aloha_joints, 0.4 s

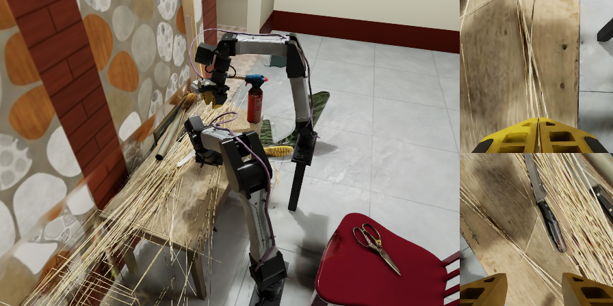R joints 8 105 103 -74 -19 -47, 380 -226 617, 17 35 -92, 84 -54 -5, 38. L joints -43 116 88 -38 23 38, 297 -39 507, 0 -54 -84, -100 -6 4, 0. Camera -30 757 1324, 24 -70 -67, -95 -32 0
[-0.755, 2.019, 1.533, -0.670, 0.407, 0.657, 0.00, 0.136, 1.840, 1.801, -1.300, -0.328, -0.819, 0.40]

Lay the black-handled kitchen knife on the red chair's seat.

[-0.728, 1.835, 1.319, -0.668, 0.377, 0.689, 0.00, 0.227, 2.147, 1.813, -1.176, -0.105, -0.952, 0.40]
